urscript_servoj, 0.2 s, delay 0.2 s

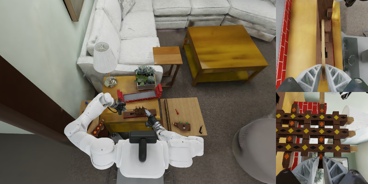R joints -71 -52 6 -73 -39 18 -53, 427 -57 128, 84 54 2, -3 0 100, 12. L joints 45 -36 -28 -86 -15 20 -60, 427 138 136, 5 -50 -86, -100 -9 -1, 5. Camera -98 8 1389, 50 1 -87, 0 -100 -1
servoj([-1.2347, -0.9141, 0.0998, -1.2656, -0.6725, 0.3167, -0.9271]) # right
rq_move(228) # right
servoj([0.7933, -0.6250, -0.4811, -1.4989, -0.2576, 0.3567, -1.0445]) # left
rq_move(243) # left

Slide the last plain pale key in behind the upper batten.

rq_move(255) # right
servoj([0.7871, -0.6489, -0.4766, -1.5076, -0.2511, 0.3839, -1.0357]) # left
rq_move(251) # left
